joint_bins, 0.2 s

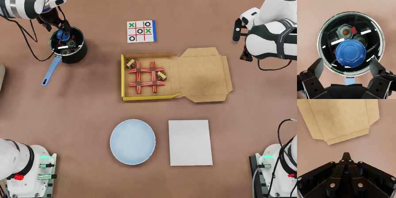R joints 2 -10 19 -147 4 138 -59, 412 -376 176, 2 -1 -100, 97 -24 2, 0. L joints -24 13 14 -123 -1 136 9, 562 437 159, 2 3 -100, -32 -95 -3, 84. Camera -108 16 1032, 36 1 -93, 0 -100 -1

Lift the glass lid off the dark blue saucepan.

128 128 128 128 128 128 128 0 127 128 128 128 129 129 127 244
